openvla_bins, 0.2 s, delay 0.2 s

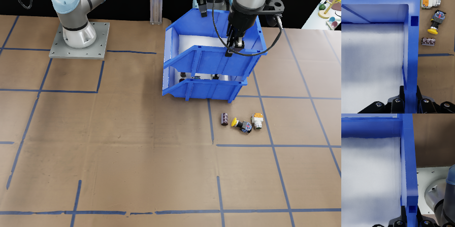R 120 -367 799, 24 48 84, 1 -87 49, 13. L 187 -201 709, -6 50 86, -2 87 -50, 16. Camera 805, 7 -50 -87

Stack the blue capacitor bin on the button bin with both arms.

128 129 129 128 128 128 0 128 129 129 128 128 128 0
